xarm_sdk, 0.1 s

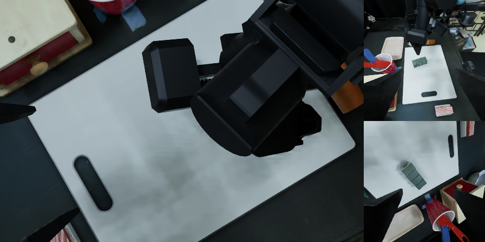R -48 -59 155, 17 33 -93, 34 86 37, 86. L -48 110 285, -11 -75 -65, -99 13 1, 86. Camera -107 15 702, 7 -5 -100, -53 -85 0
right.set_servo_cartesian([-48.1, -59.5, 155.0, 158.1, 1.9, 157.8])
right.set_gripper_position(850)
left.set_servo_cartesian([-48.1, 109.7, 284.9, 179.0, -49.3, -96.8])
left.set_gripper_position(850)

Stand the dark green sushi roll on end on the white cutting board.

right.set_servo_cartesian([-49.2, -56.2, 121.3, 164.5, 12.1, 171.0])
left.set_servo_cartesian([-48.1, 109.7, 285.1, 179.0, -49.4, -96.8])
